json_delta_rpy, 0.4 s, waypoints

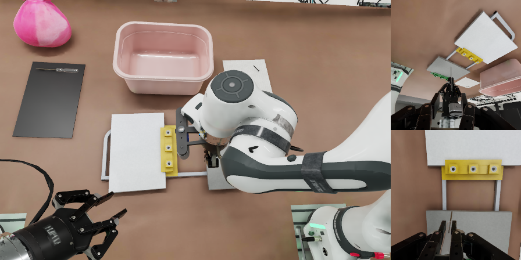R 223 -128 147, -4 -3 -100, 100 1 -4, 10. L 65 97 318, 46 -58 -67, 78 62 0, 38. Camera 10 -9 859, 37 -11 -92, -4 -99 10

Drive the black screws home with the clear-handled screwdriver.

{"right": {"position": {"x": 7.6, "y": -60.4, "z": 20.0}, "rotation": {"roll": 1.6, "pitch": 0.0, "yaw": 40.4}, "grip": 0.00}, "left": {"position": {"x": 0.1, "y": -0.5, "z": 0.3}, "rotation": {"roll": 0.1, "pitch": -0.4, "yaw": -0.4}}}
